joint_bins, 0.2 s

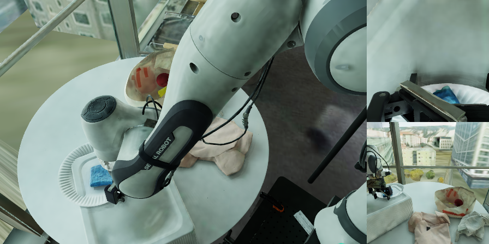R joints 24 32 7 -119 -9 150 17, 500 296 159, -1 0 -100, -34 94 0, 87. Camera 162 425 862, 43 -45 -78, -72 -69 0

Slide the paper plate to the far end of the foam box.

112 121 141 126 151 123 122 255
